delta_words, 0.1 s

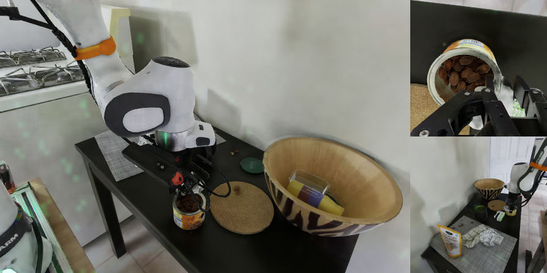R -52 453 421, 0 100 0, -78 0 62, 31. Camera 513, 3 54 84, 100 -5 0

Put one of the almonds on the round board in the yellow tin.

R right 39 up 42 away 12 tipaway 5 tipright 4 close 1
